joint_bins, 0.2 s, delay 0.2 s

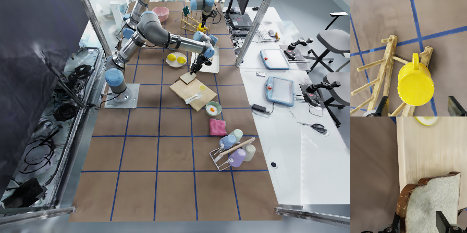R joints 105 -42 64 -79 -106 69, 583 -152 41, -45 -38 -81, -61 -53 59, 50. L joints -85 -125 -79 -63 120 18, 709 435 148, 0 51 -86, -21 -84 -50, 78. Camera 423 -1126 1010, 1 49 -87, 100 0 1

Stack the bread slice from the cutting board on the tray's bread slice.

128 125 129 130 128 128 144 128 128 128 128 128 128 226
